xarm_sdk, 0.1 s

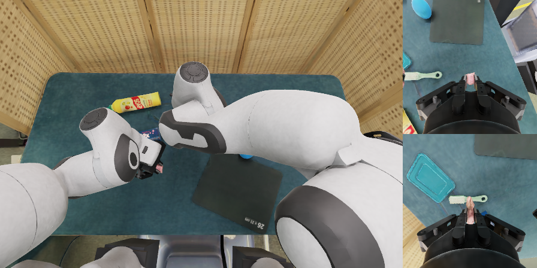R 521 87 115, 6 18 -98, -96 28 -1, 14. L 335 151 114, -9 -28 -96, -96 29 1, 16. Camera 170 -6 865, 37 2 -93, 7 -100 1
right.set_servo_cartesian([520.8, 87.3, 115.4, -179.5, 10.7, -105.9])
right.set_gripper_position(144)
left.set_servo_cartesian([335.4, 150.9, 114.1, 179.4, -17.2, -106.7])
left.set_gripper_position(163)

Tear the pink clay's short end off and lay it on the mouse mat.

right.set_servo_cartesian([574.4, 41.1, 108.1, -180.5, 9.9, -105.8])
right.set_gripper_position(0)
left.set_servo_cartesian([312.4, 59.3, 110.3, 180.1, -14.9, -105.4])
left.set_gripper_position(1)
